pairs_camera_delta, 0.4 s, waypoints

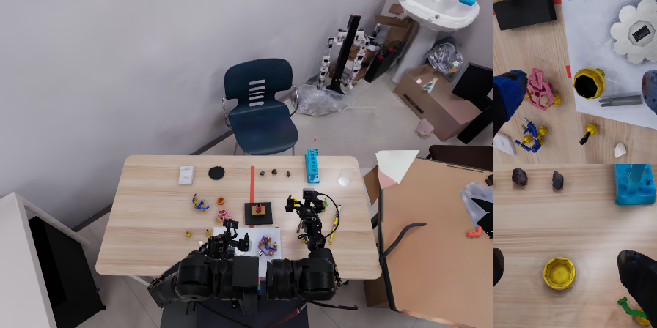R 237 143 1260, -5 -45 89, 100 4 8, 79. L -50 299 1177, 30 6 95, -13 99 -2, 86. Camera 1249, -2 -53 -85

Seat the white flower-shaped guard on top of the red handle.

R: position x=+2 y=-1 z=-1 rotation rx=+0.2 ry=+0.0 rz=+0.0 grip=+1 | L: position x=+16 y=+19 z=-4 rotation rx=-23.3 ry=-12.8 rz=+7.6 grip=+1
